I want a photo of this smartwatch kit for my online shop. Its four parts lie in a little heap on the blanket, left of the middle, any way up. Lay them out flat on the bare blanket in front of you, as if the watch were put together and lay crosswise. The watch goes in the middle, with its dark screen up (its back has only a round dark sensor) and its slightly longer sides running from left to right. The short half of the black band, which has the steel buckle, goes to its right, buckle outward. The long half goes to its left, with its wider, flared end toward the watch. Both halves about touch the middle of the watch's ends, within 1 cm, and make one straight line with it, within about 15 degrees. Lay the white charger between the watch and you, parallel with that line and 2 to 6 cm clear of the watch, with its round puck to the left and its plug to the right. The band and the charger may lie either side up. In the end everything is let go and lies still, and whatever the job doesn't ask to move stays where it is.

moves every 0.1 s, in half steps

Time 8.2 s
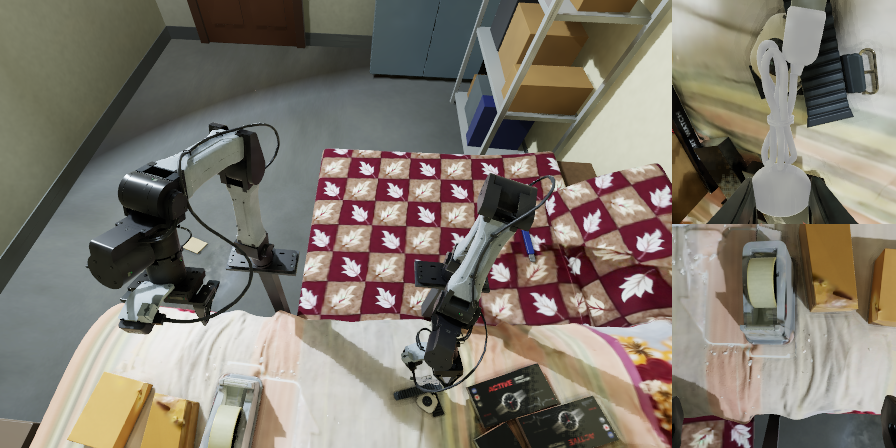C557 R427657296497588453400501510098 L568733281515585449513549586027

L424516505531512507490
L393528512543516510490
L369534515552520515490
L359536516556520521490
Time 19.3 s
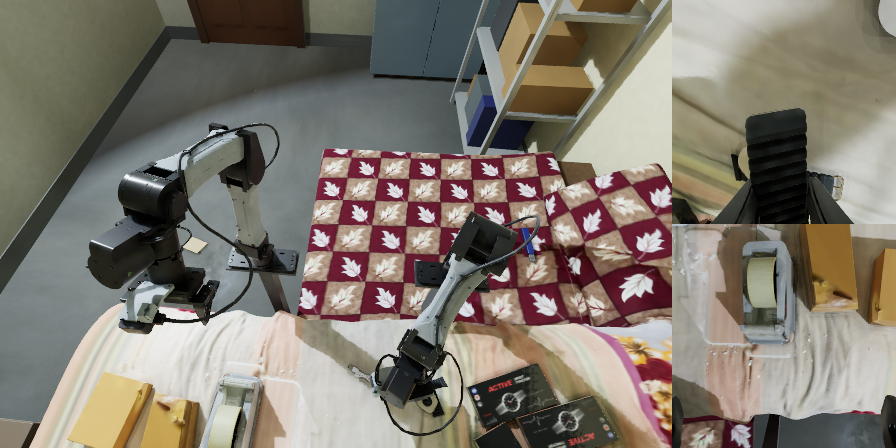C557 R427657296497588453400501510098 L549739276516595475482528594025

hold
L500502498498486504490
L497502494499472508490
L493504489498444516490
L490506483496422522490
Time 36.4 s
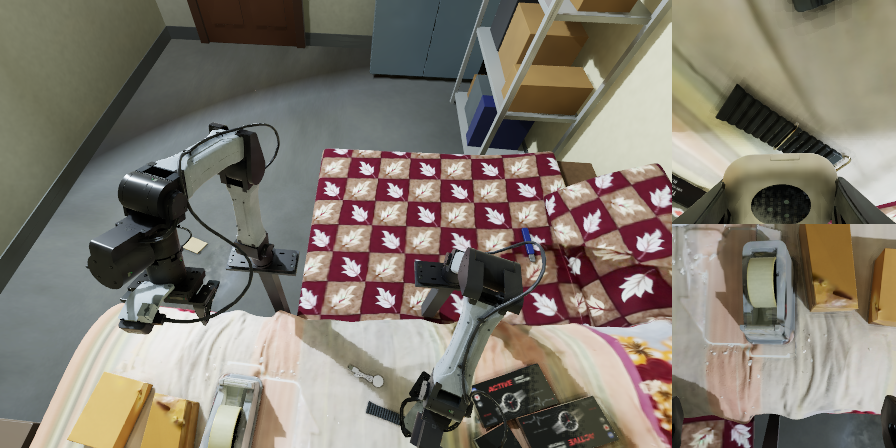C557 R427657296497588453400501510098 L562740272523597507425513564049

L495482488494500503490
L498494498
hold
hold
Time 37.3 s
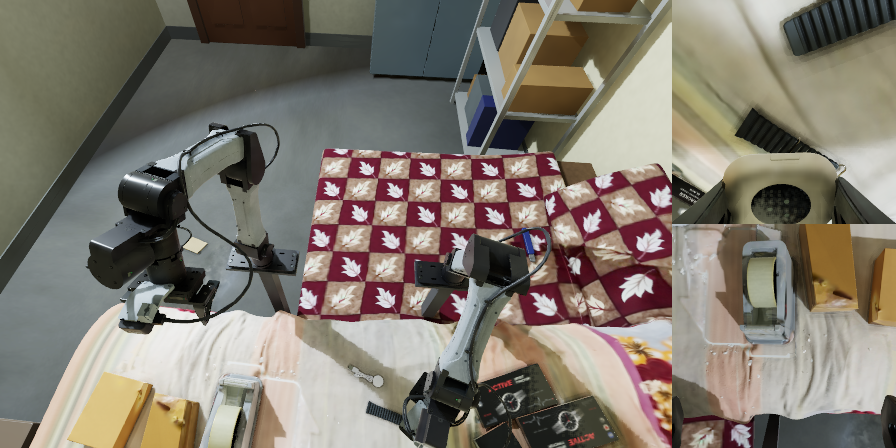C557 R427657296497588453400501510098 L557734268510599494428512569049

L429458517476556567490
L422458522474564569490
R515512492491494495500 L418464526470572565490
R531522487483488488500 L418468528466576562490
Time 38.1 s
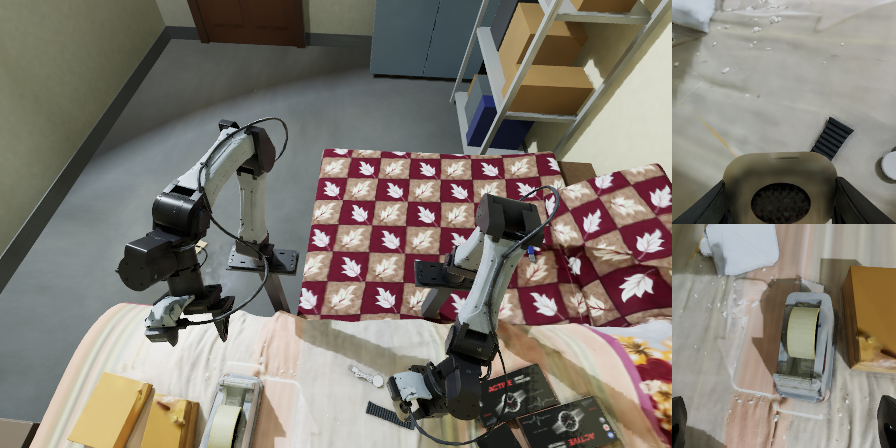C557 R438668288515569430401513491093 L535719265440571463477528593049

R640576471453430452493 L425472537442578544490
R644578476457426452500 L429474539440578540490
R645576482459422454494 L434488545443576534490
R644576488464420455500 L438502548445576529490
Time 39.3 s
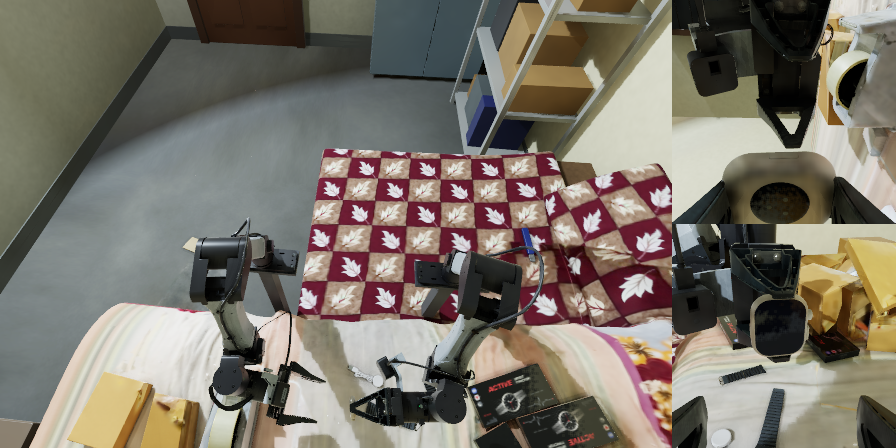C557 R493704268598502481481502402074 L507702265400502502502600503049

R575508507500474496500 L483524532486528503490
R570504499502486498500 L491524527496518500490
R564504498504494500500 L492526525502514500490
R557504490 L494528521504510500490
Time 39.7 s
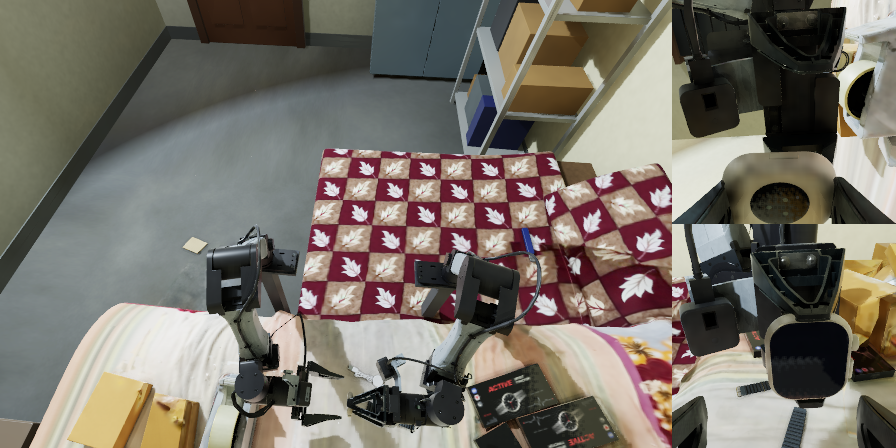C557 R504705270600500492492501400074 L506701266400500508500600495049

R537506486 L494530519508510497490
R521506486 L494530519508508497490
R509506489 L495522515506508497490
R507506489 L497514510504504500490
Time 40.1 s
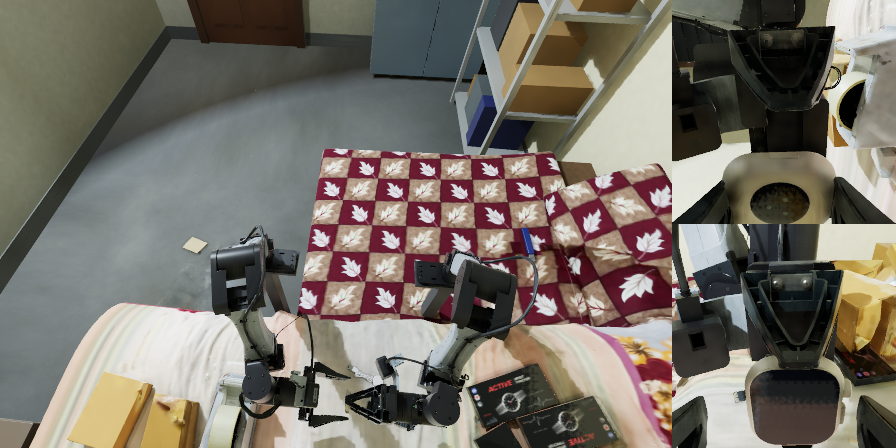C557 R506705269600500491491501400074 L505704268401501511500600497048

R507506491 L501506506
R507506491 L500504502
R508506495
R506504497
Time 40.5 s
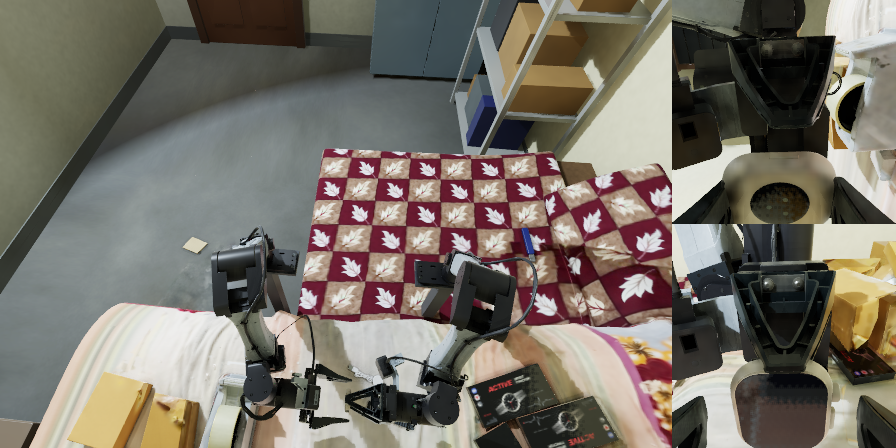C557 R507705268599501490490501401074 L505705268401500512500600498048

R504502500
hold
hold
hold
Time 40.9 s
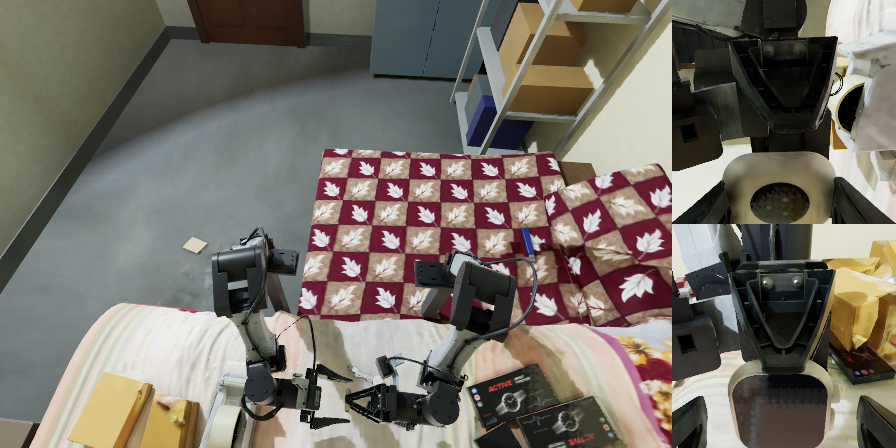C557 R507705268599501490490501401074 L505705268401500512500600498049

R500494500
R500490500
R500488500500500500460
R500486500498500498460
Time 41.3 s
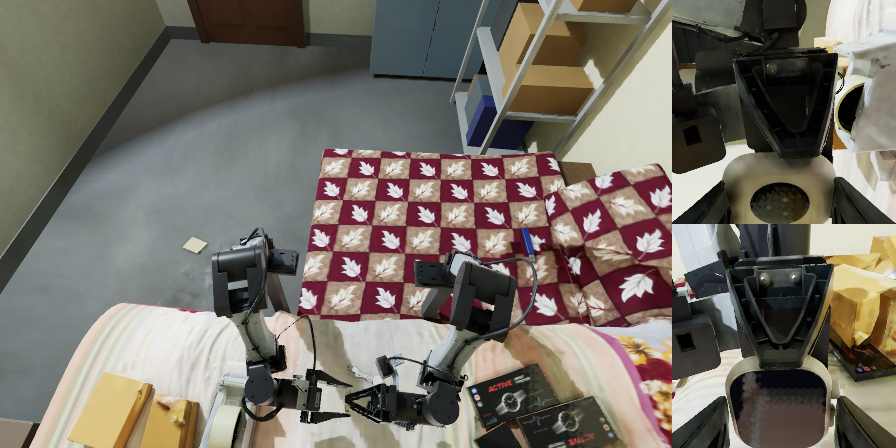C557 R507706268599501490490504401049 L505705268401500512500600498049

R500486500496500498477
R500486502496498498487
R500486502496498498487
R500486502496498498487
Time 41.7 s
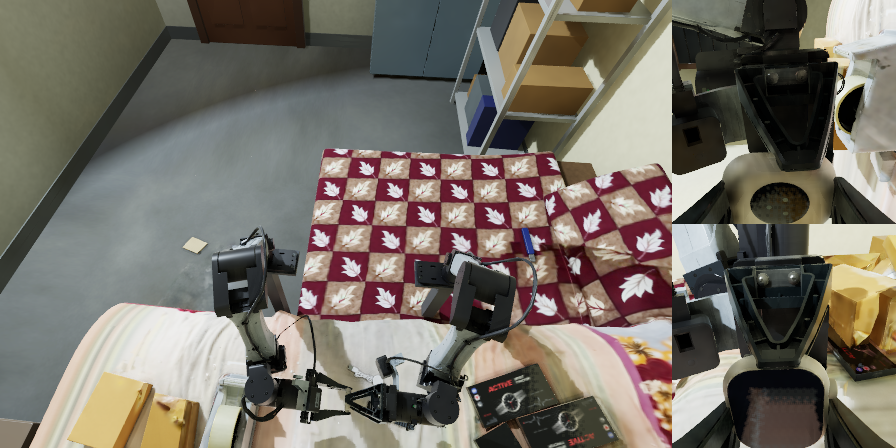C557 R507706268599501489489504401044 L505705268401500512500600498049

R500486502 L500502500500500498524
R500488500 L500502500500500498524
R500490500 L500500500498500500516
R500494502 L500494500
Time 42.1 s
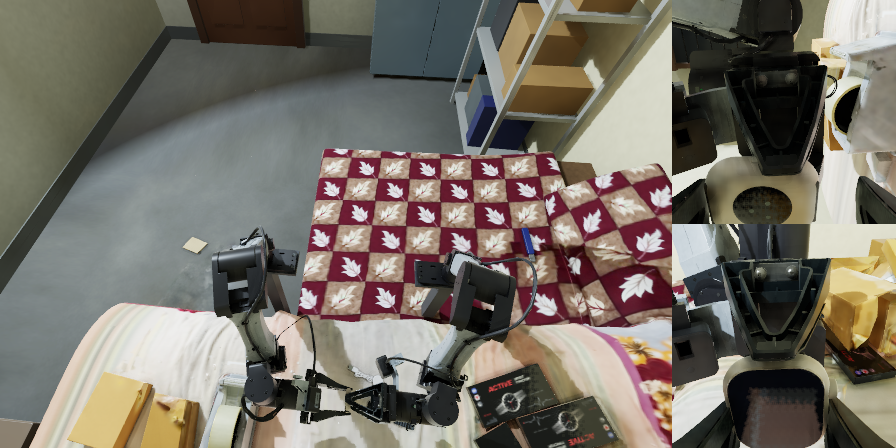C557 R507705267599500489489504401044 L505705268401501512501600499071

R500494502 L500496500
R500494502
R500494502 L522498496
R500494502 L544498494
R486500503500504504490 L570500493518494494500
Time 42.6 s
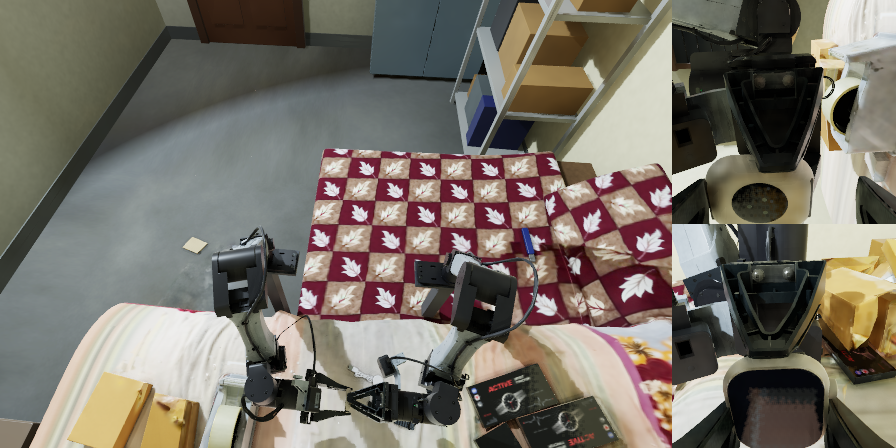C557 R507705267599501489489505401044 L508707269401502511502600502071

R474506504503506508490 L590500491531488491500
R471522507520522520490 L582488496551478489500
R471544511535536533490 L564474498561470488500
R474558504533544553490 L552478499575462489500
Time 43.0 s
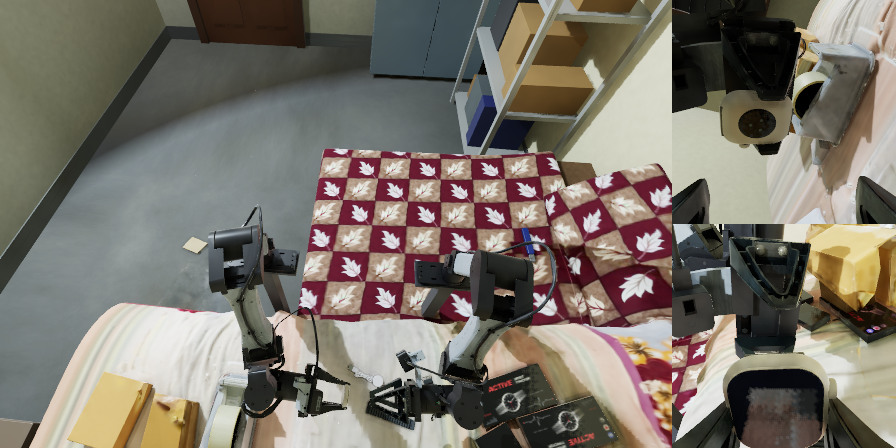C557 R505709271597517484480527406044 L519710270400508501508593535071

R481564494527542570490 L549486489583452488500
R493574489514528587490 L553496485591448485496
R504572480507514596490 L555500483593446483500
R509570471500500600490 L556498481587442482500
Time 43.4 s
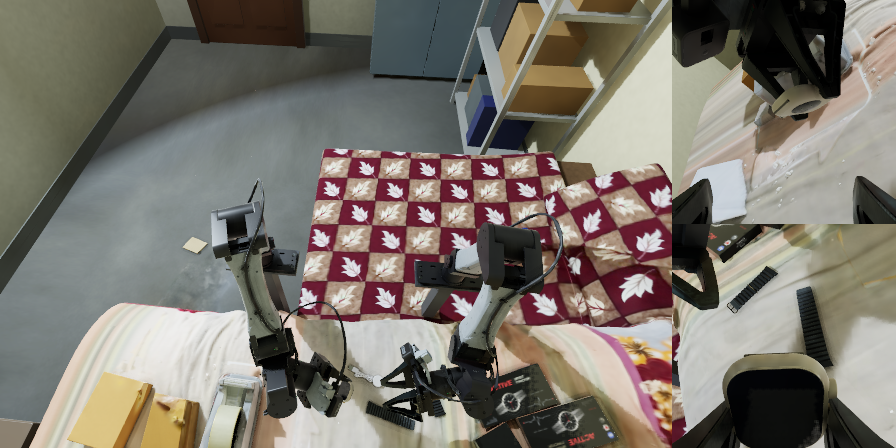C557 R506720275578561484456534417044 L527712272404524486503561579068

R507572469498492601490 L556498479583438482500
R509590471502482602490 L558504480583434484500
R506612481510478604490 L560510480583432484500
R506612483510470600490 L563514482583428482494
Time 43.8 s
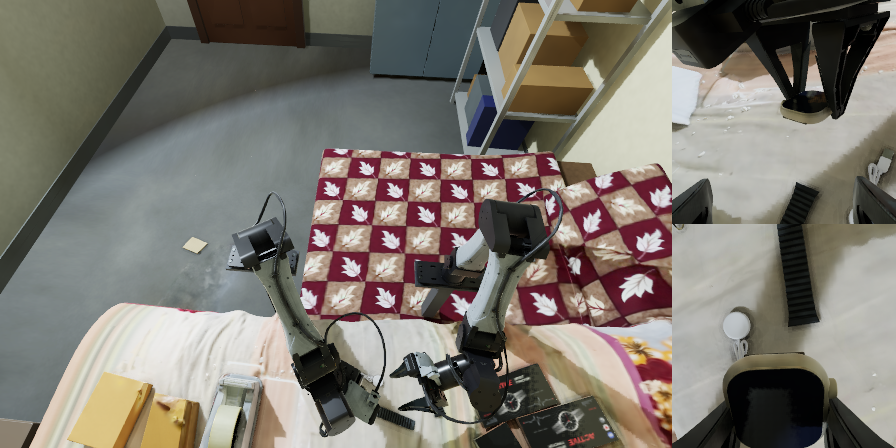C557 R512729274538592499454518413044 L534716274415546476482517597067

R508602481507466592490 L562514480580428478494
R502582478503470572490 L564506472572422477500
R496568480501474554490 L563498462562418476500
R485548485501486534490 L565500462560416472500
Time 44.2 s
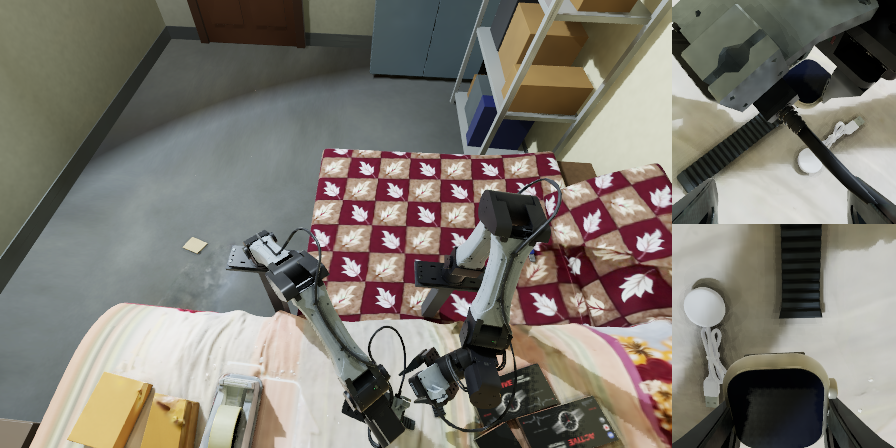C557 R516738272505600506464507407044 L543723276433571476448479583063

R481536488500492520490 L565506466561416470500
R482530496501496514490 L565510466557412466494
R482530502503496512490 L563518468555410463494
R484532506505496510490 L564530476554408457495
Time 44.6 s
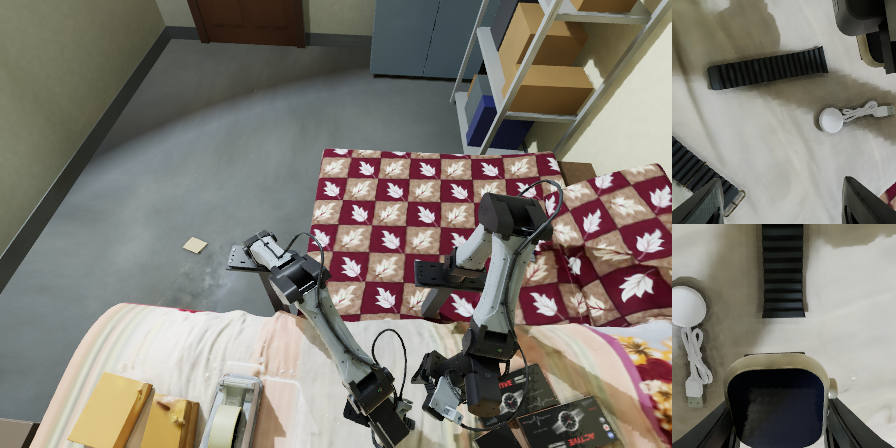C557 R515738271501600503465503406044 L553727277459590484416469544057

R485534508507496509490 L566534478550408451500
R487530507507498507490 L566534478541412446500
R492518505505498506490 L566532478535414442500
R496504500 L556524475521428450500
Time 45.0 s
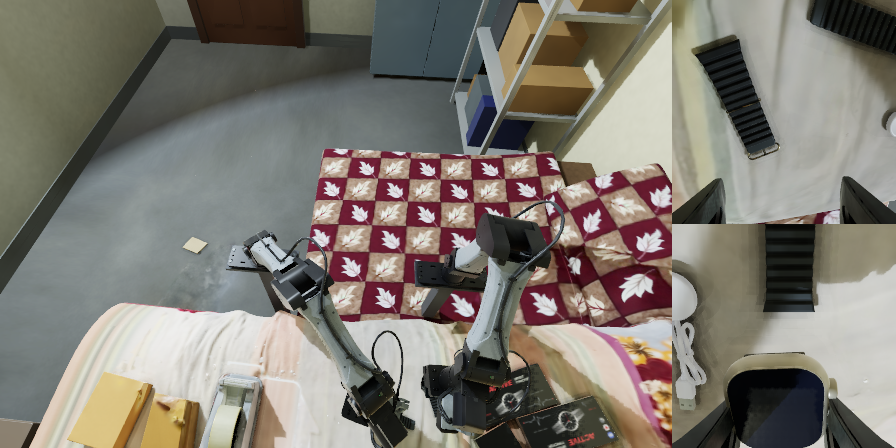C557 R514743272497600507466505406044 L561734278489599502401489501056

R500498496 L546516474510440459500
L530502473501460474500
L518494474496476484500
L508490477493488493500
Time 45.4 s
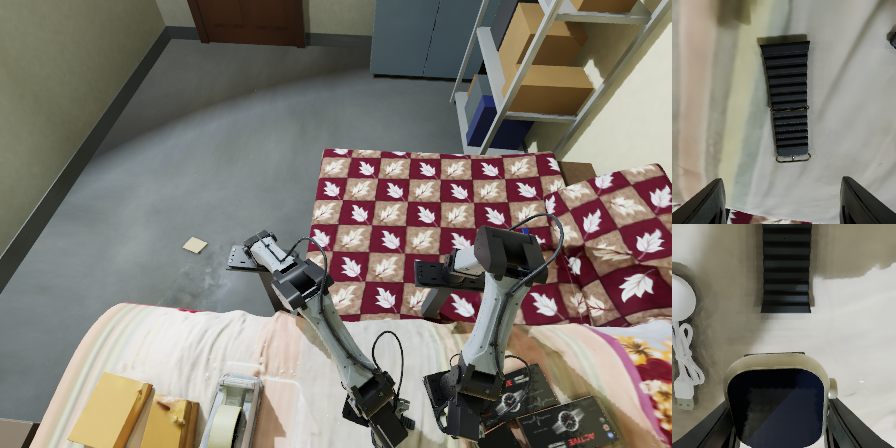C557 R514742271497600506466505406044 L565736277501600506402502482056

L504490480493494495500
L502490482494496497500
L502490482496496496500
L500492484
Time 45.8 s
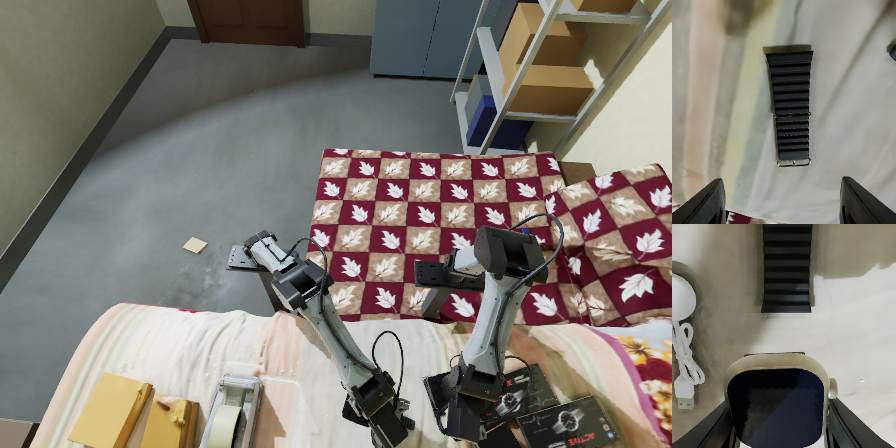C557 R514742272497600506466505406044 L566735275503600504402504480056

L501496490
hold
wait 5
R502518500
R502532498498502498490
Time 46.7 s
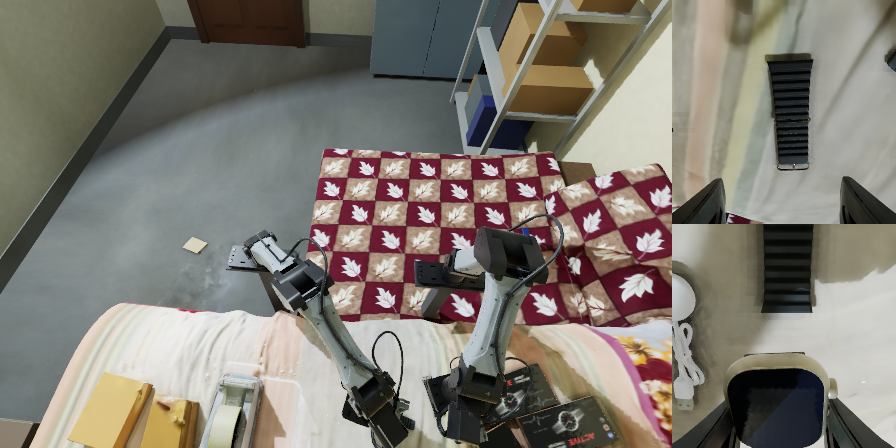C557 R514743271497600506466505406044 L566735275504600504402504480056

R500536500
R497538506
R493540513
R491542513
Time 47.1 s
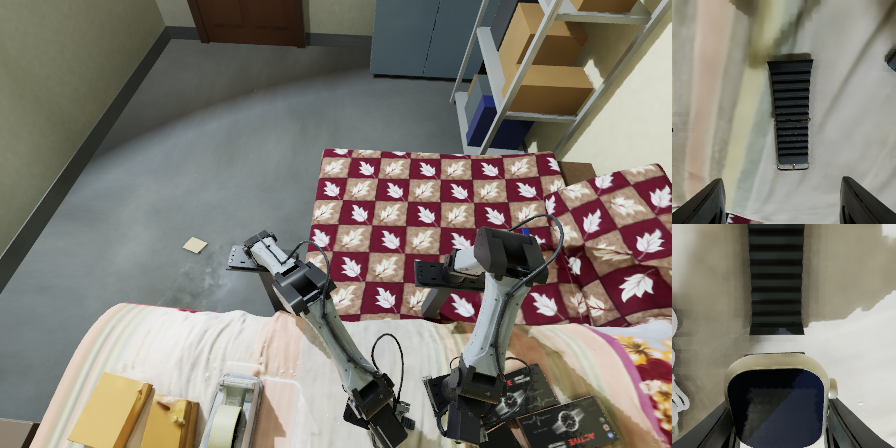C557 R515747270498600504466503406044 L566735275504600504402504480056

R491536513
R491532513
R491530513
R491532513
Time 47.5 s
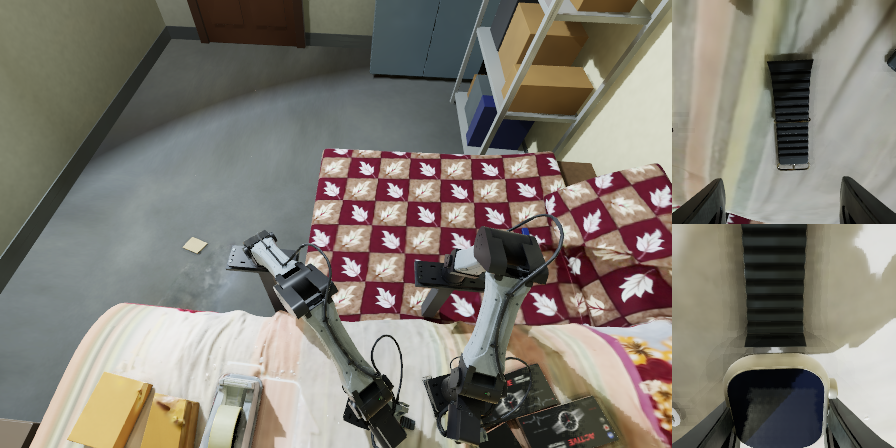C557 R515750270498600504466503406044 L566735275504600504402504480056

R491534513
R491528513
R491522513
R491516513
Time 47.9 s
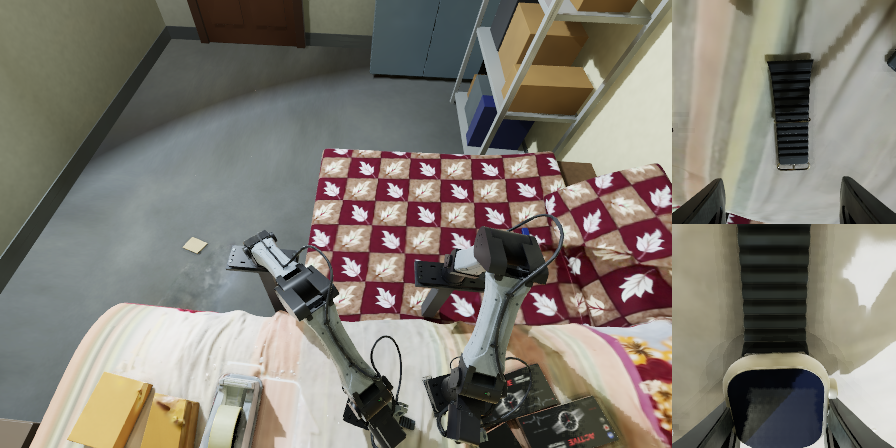C557 R515752270498600505466504406044 L566735275504600504402504480056

R491514513
R491514513
R493514511
R495508509
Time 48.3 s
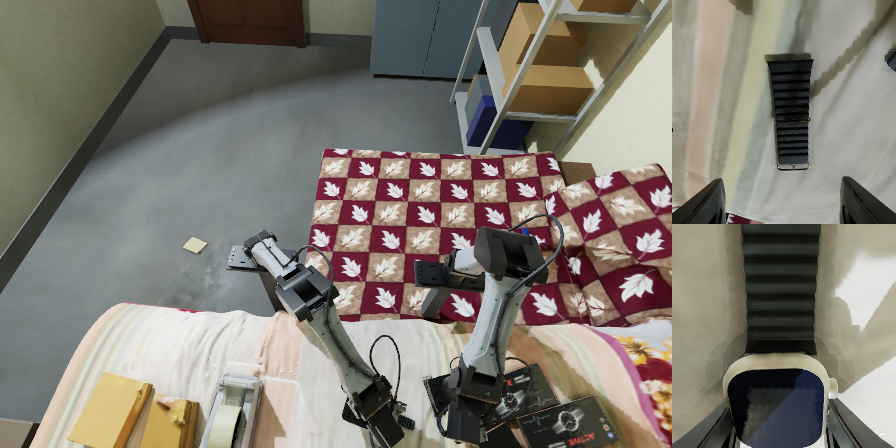C557 R514754271497600506466504406044 L566735275504600504402504480056

R498504504
R498502504
hold
hold
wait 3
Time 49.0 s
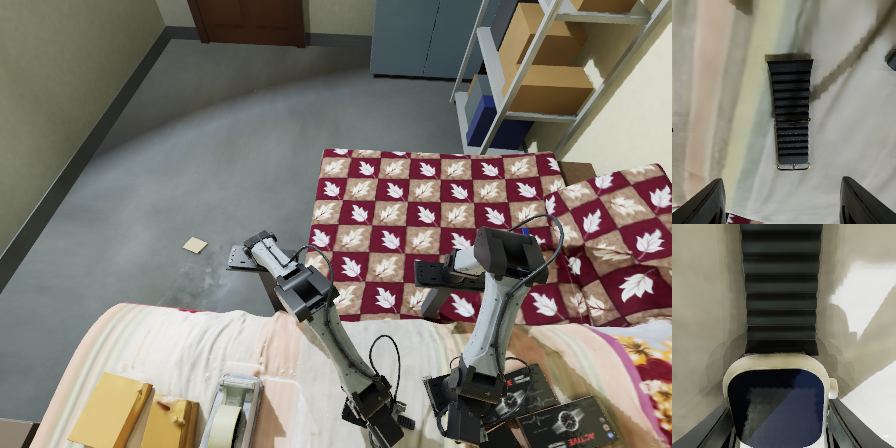C557 R514754271497600506466504406044 L566735275504600504402504480056

R494502503
R488502503
R486502505
R485502508
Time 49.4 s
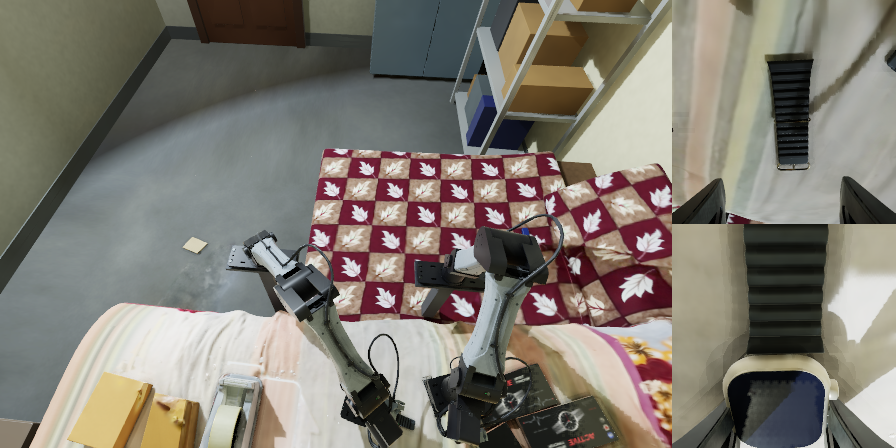C557 R513755272497600505466504406044 L566735275504600504402504480056

R490498503
R490498503
R492498503
R492498503
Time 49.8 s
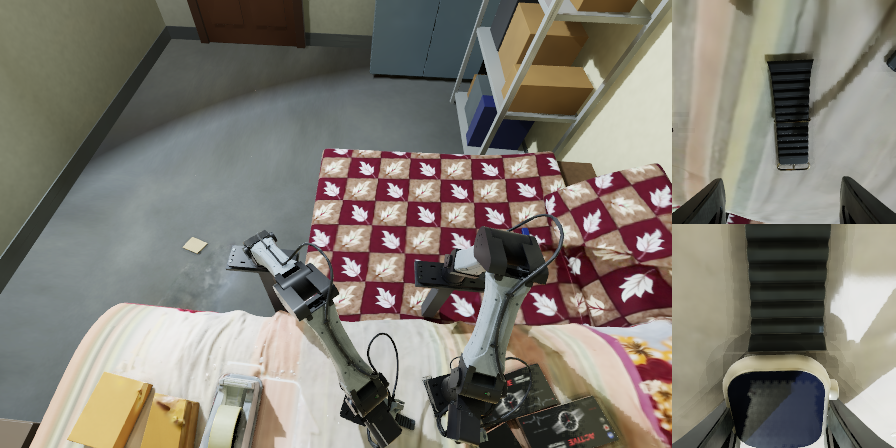C557 R513755272497600505466504406044 L566735275504600504402504480056

R492498501
R492498501
R494498499
R494498499
R496498498
R496498498
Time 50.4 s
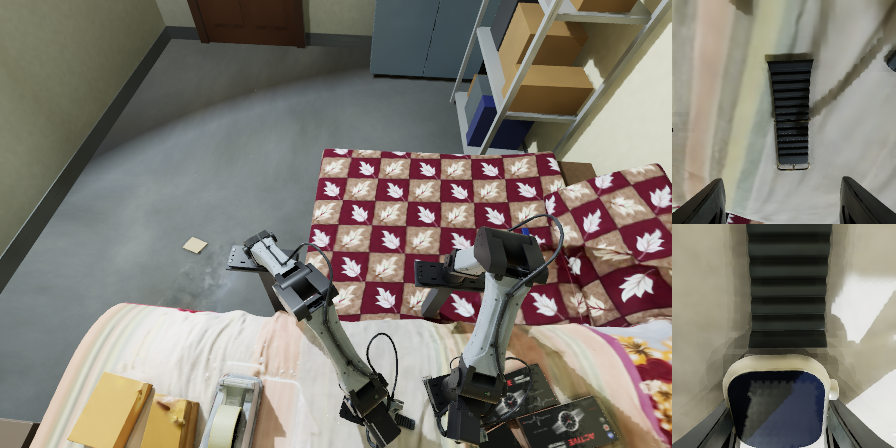C557 R513755273498600506466504406044 L566735275504600504402504480056

R498498498
hold
R498498498
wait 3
R500498498500500500522
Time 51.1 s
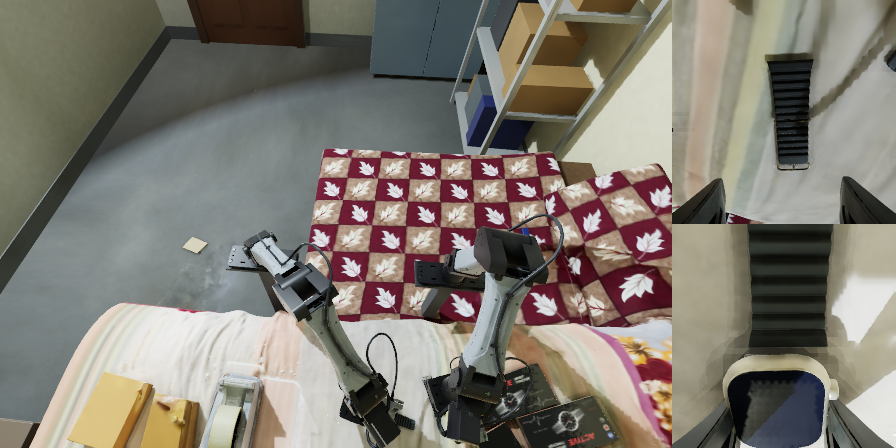C557 R513755273498600506466505406047 L566735275504600504402504480056

R500498498500500500522
R502498498498500500515
R508498499
R508498501
R508498499
R511440493493500495500
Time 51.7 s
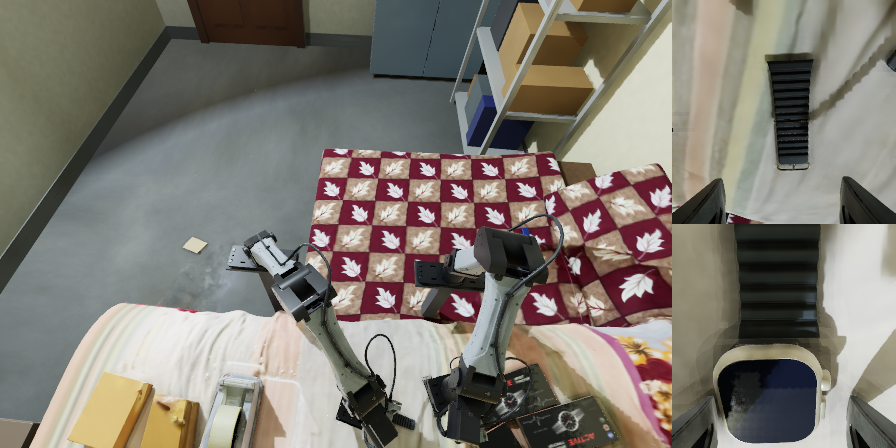C557 R511755272497600506465505406064 L566735275504600504402504480056

R515382487487500489500
R498356496487502489500
R484350504485506489500
R461392512487518493500
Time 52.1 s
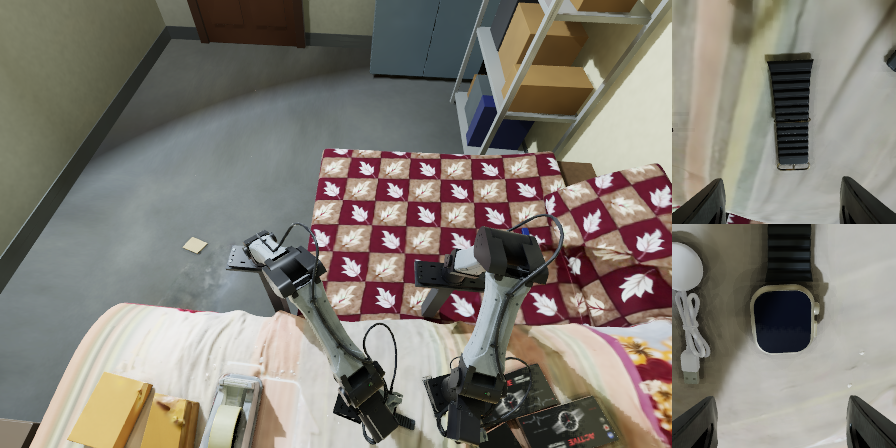C557 R509736274499600502465502406064 L566735275504600504402504480056

R443436512488532499500
R423454509488544501507
R414446504486550501507
R412414502480550498507
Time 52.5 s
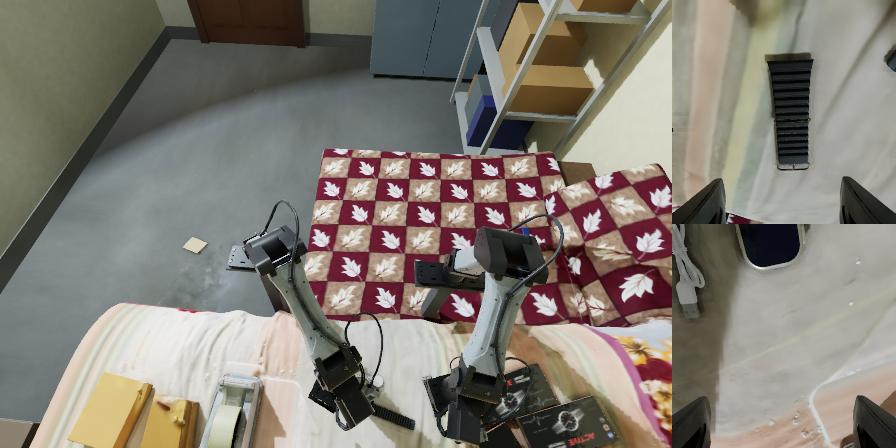C557 R496730280496600501449499414072 L566735275504600504402504480056

R414392500473550495500
R414384502471550491506
R414386504473550491500
R412392508475550490505 L496520500498498502500
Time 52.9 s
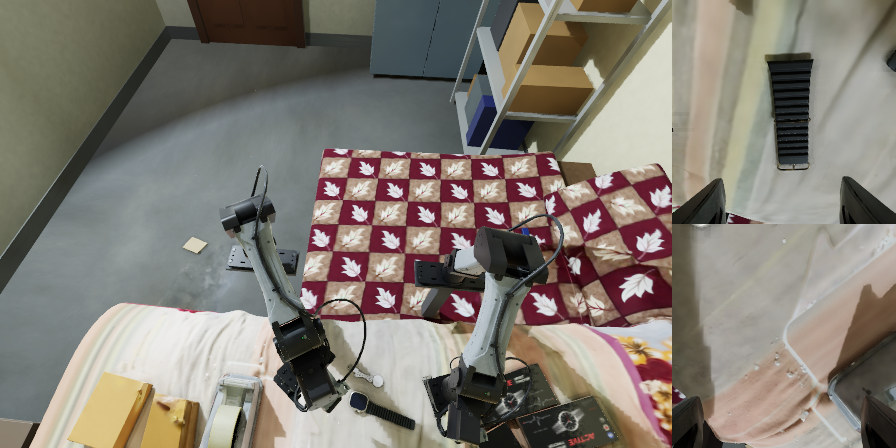C557 R481713281498599488430491430079 L566735274504600504402504480056

R411396513477550490500 L494542501
R409398515477548490505 L493566509498494502494
R407396515477548488500 L497584526504492502494
R409396515477546488505 L497576530506492501500
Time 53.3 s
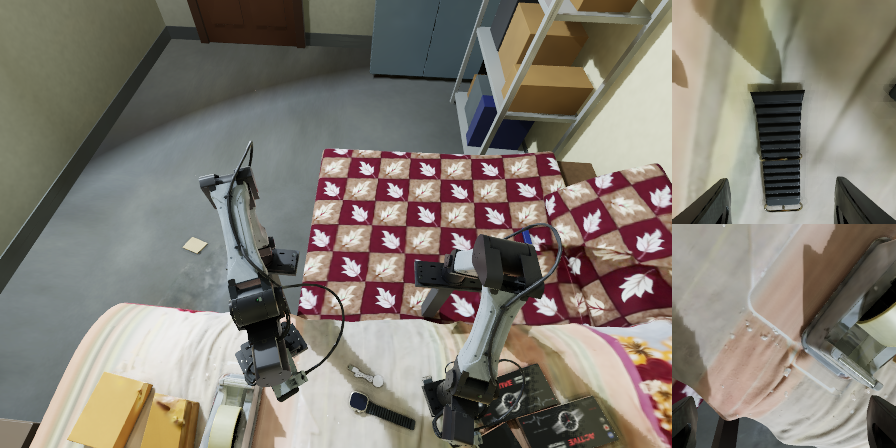C557 R465697285498598479414488450085 L565744272502600499402502478051

R409398517479546486500 L499562528506494501500
R413396514478544484505 L498548524506496501500
R415388510474544482500 L500544522506496499500
R420378504470542479506 L500534522506498499500
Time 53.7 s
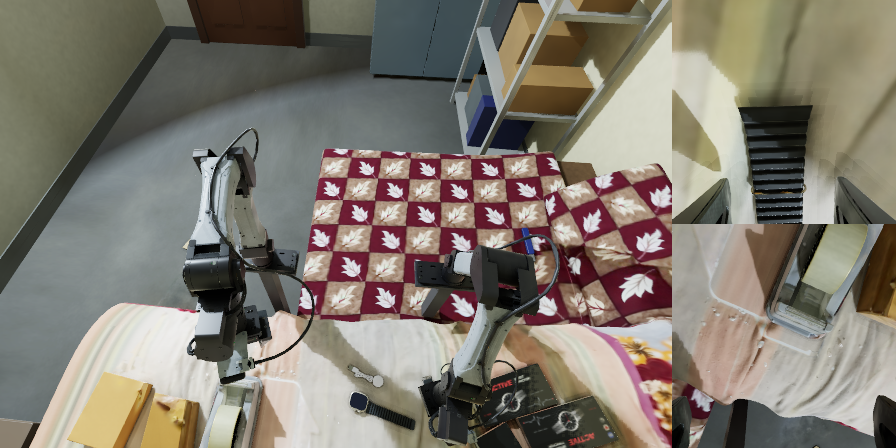C557 R447683289496596473404488474092 L564751273502600500403502477051

R420374506468540477500 L500522522
R426380505470538477505 L502512520
R432388506470534477500 L502510518
R454408502474524480500 L502510518
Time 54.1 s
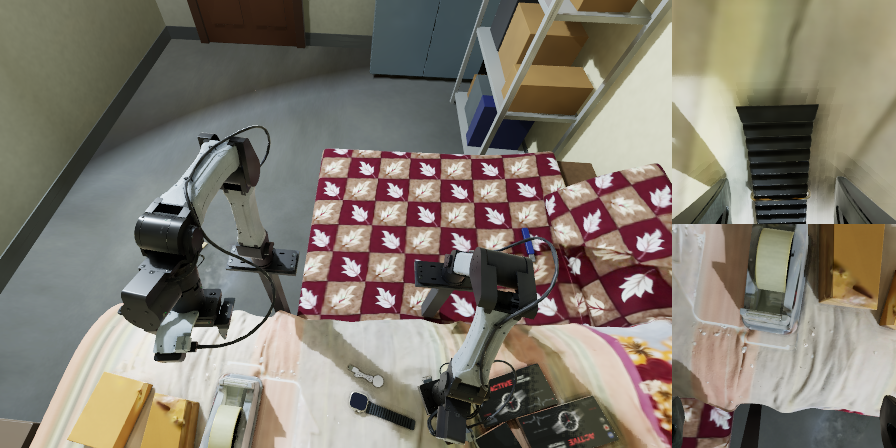C557 R432668292496593463400495497097 L565753274502600501403502477051

R470424501478516484500 L501508514
R492446497483508488500 L499504508
R501462492485502491500 L498502504
R507474491489500493500 L498502504
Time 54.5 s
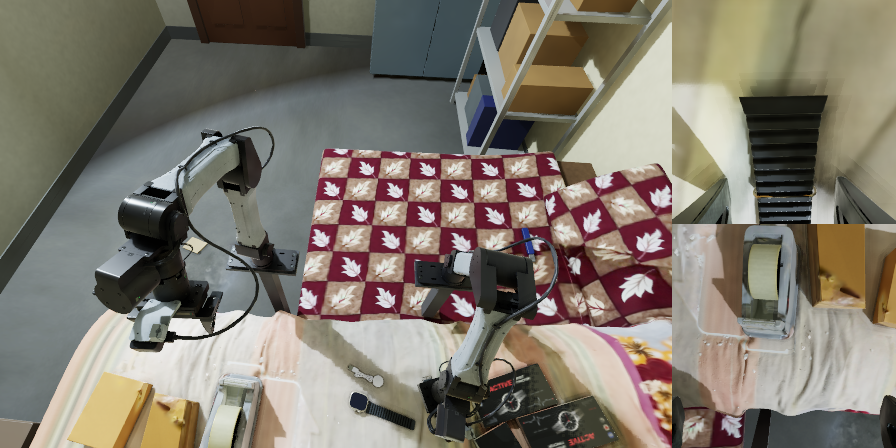C557 R429663293497591459400499503097 L565753275502600502403503476051

R507474491489500495500 L498502504
R505474491489500495500 L498502504
R505474491489500495500 L498502504
R505480493492500497500 L500502504
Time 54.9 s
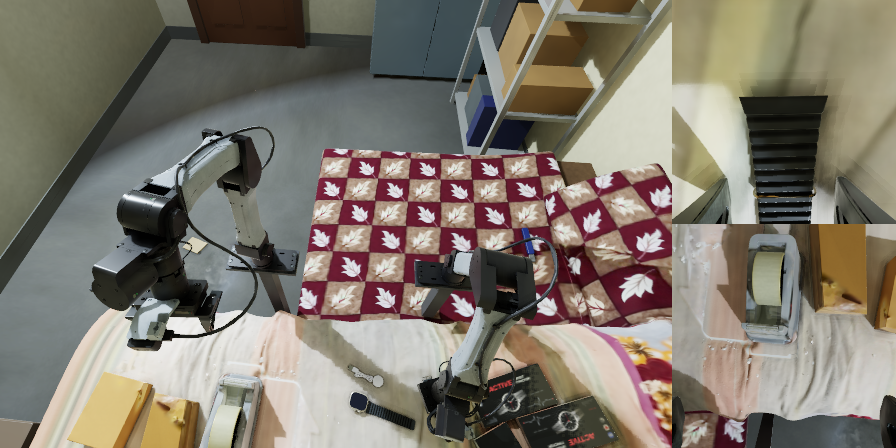C557 R429661292499590457400500503097 L565753275503600502403503476051

R504488496 L498502504
R502494498 L498502504
R500494498 L500502504
R500496500 L498502504
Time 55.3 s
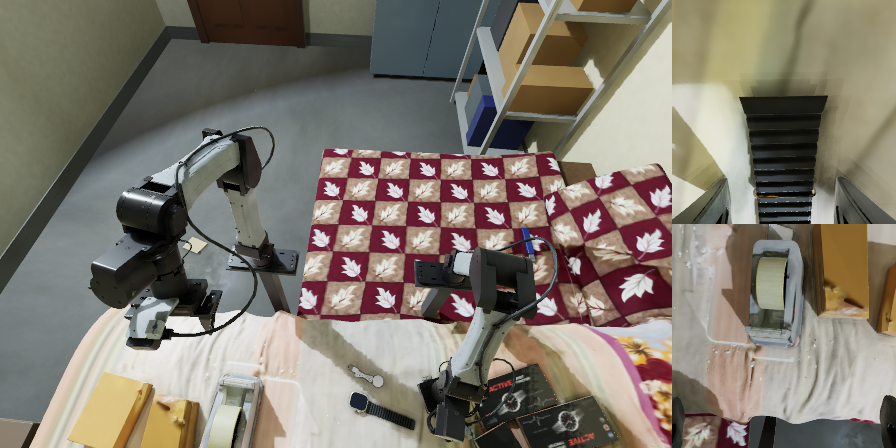C557 R430660292500590455400501503097 L565753275503600502403503476051

L498502504
L498502504
L500502504
L500502504500500502462
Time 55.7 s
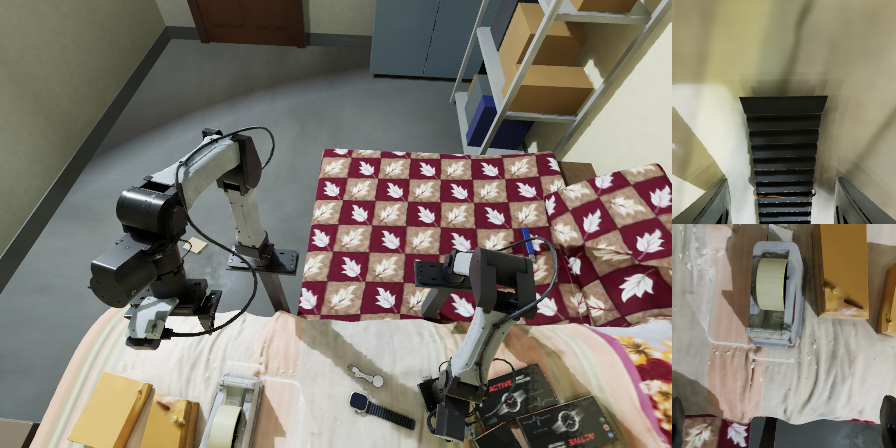C557 R430660292500589455400501503097 L565753275503600502403503476041

L498502504500500502462
L496500504502500504483
L496500504502500502487
L496500504502500502487
L498500504502500502487
L493460487492500505490
L487420467483500508490
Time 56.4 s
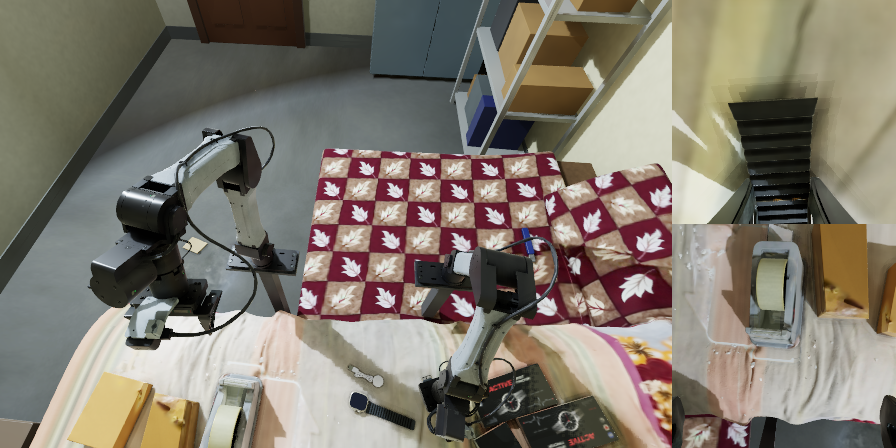C557 R430660292500589455400501503097 L565752275502600502403503476027

L492412477488500505490
L497416486494500503490
L501440490498500500490
L501452486496500500490
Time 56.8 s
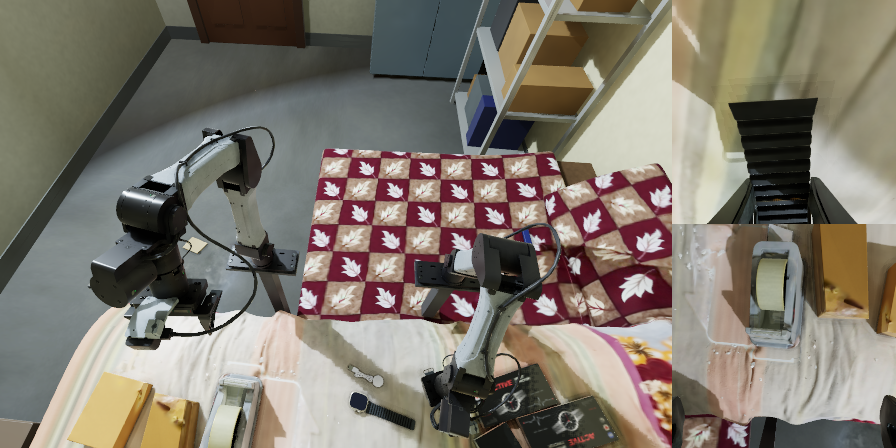C557 R430660292500589455400501503097 L565745279502600506403503476027

L498456476492500501490
L497458468488500501490
L497462464486500501490
L497464466486500501490
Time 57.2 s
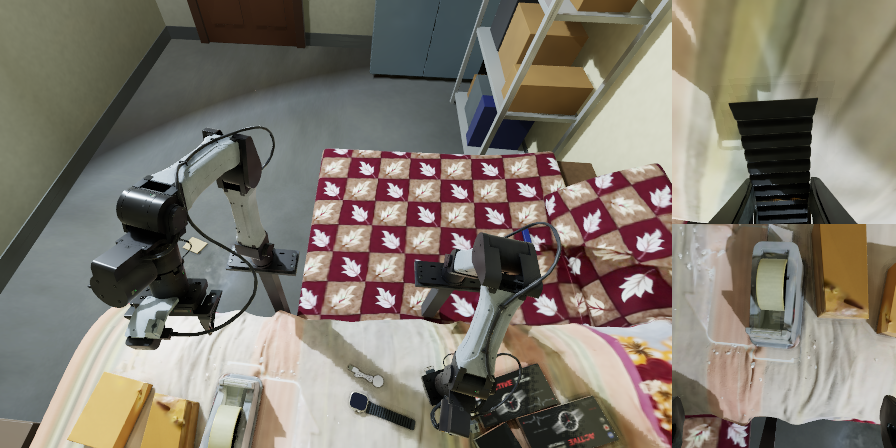C557 R430660292500589455400501503097 L565744279502600507403504476027

L497464466486500501490
L497464466486500501490
L497470472488500501490
L501484486494500499490
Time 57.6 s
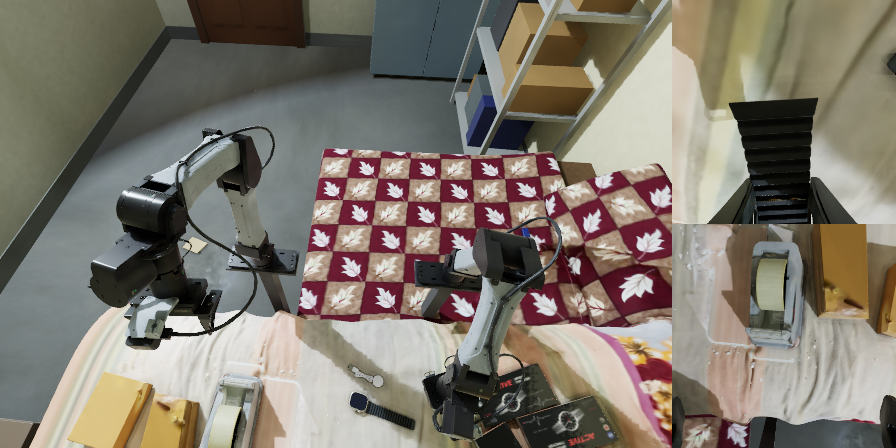C557 R430660292500589455400501503097 L564740276501600502403501476027

L504496498
hold
hold
hold
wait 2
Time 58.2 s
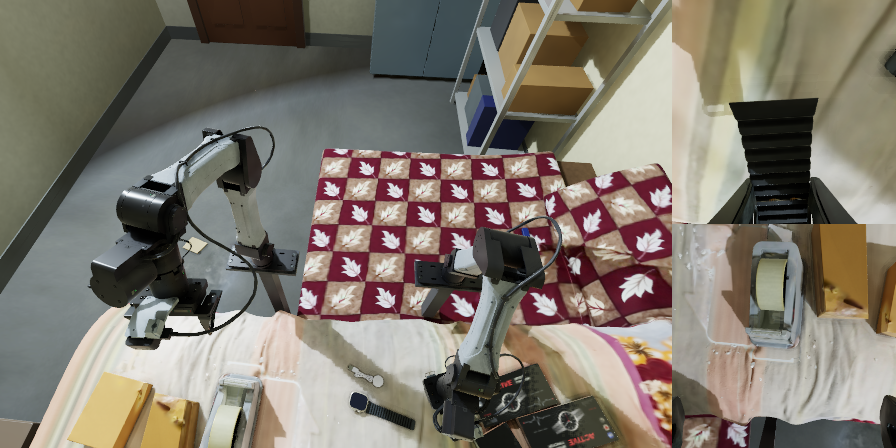C557 R430660292500589455400501503097 L564740275501600502403501476027

hold
hold
hold
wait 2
L480502500500492502490
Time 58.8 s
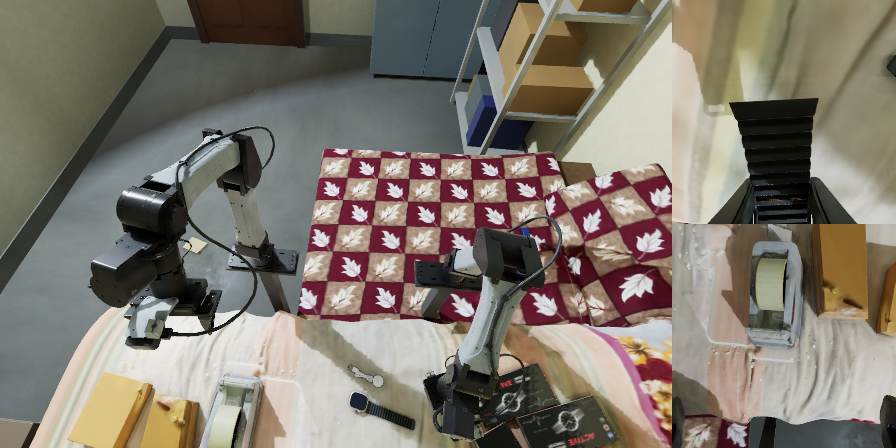C557 R430660292499589455400501503097 L564739275501600501403502476026

L460502502502484502490
L422504505502470502490
L394510510504458502490
L377518516508446501490
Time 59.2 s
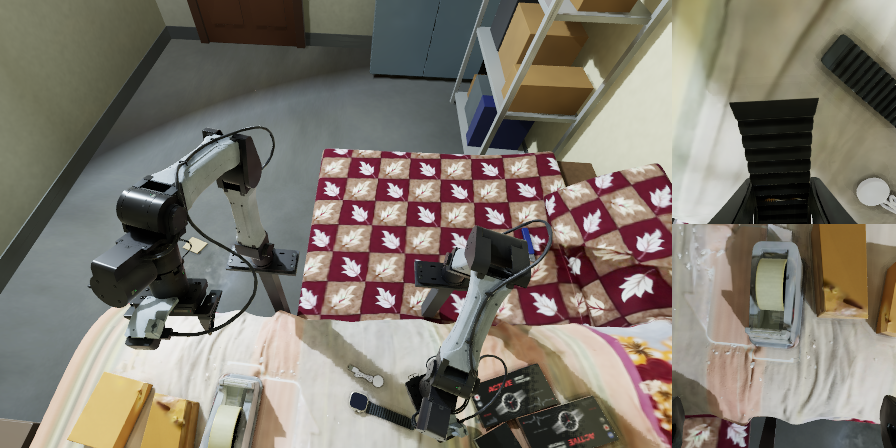C557 R430660292499589455400501503097 L551737274501600499406501466026

L371522520510438501490
L369522519510432501490
L367522519510428503490
L367522519510428503490
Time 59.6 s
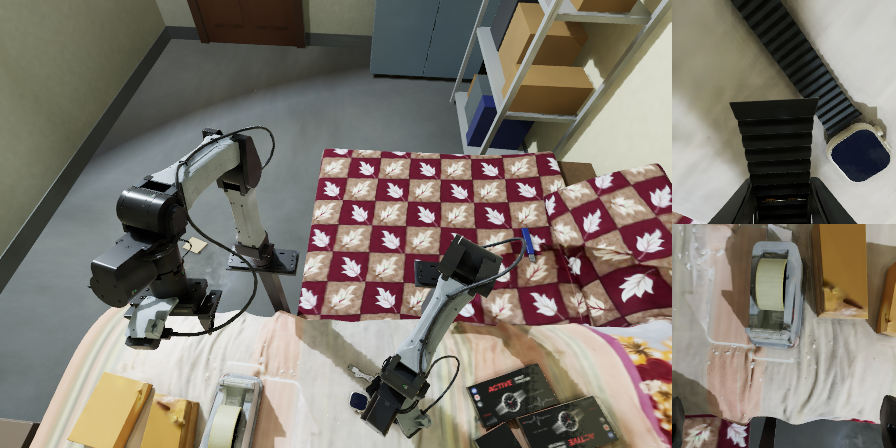C557 R430660292499589455400501503097 L528738275501600500419501442026

L367524519512428503490
L367526521512428501490
L367526521512428501490
L385544521512436501490
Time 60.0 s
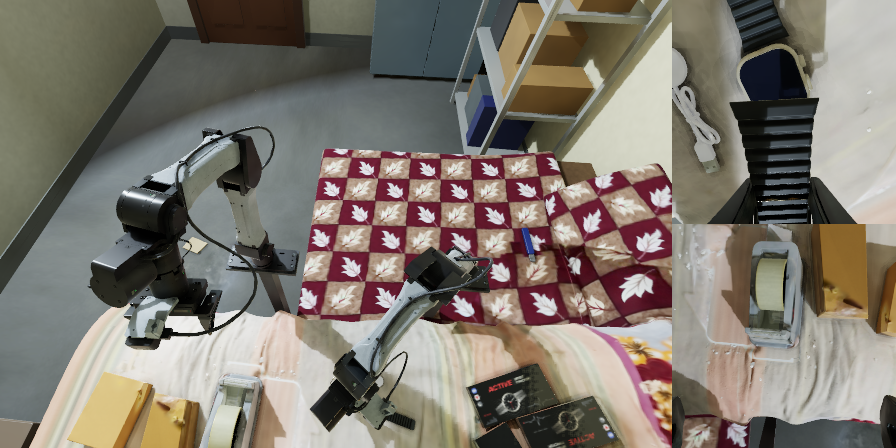C557 R430660292499589455400501503097 L505738276499600502440501420026

L403560517512442501490
L451574517514458497490
L487578515514474497490
L505570514510486497490
